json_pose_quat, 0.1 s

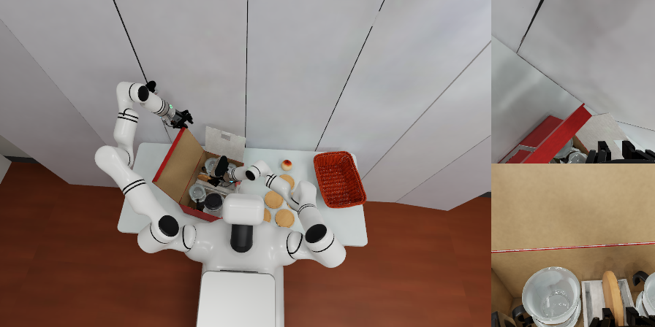R 368 176 102, 18 64 -74, 96 -27 0, 21. L 483 258 391, 31 -30 -90, 52 -75 42, 22. Camera -180 -20 1355, 46 3 -89, 7 -100 1
{"right": {"position": [0.368, 0.176, 0.102], "rotation": [0.216, -0.745, -0.563, -0.287], "gripper": 0.021}, "left": {"position": [0.483, 0.258, 0.391], "rotation": [0.192, 0.929, 0.299, 0.103], "gripper": 0.022}}

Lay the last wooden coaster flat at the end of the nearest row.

{"right": {"position": [0.368, 0.177, 0.102], "rotation": [0.215, -0.744, -0.563, -0.288], "gripper": 0.000}, "left": {"rotation": [0.192, 0.929, 0.300, 0.103]}}
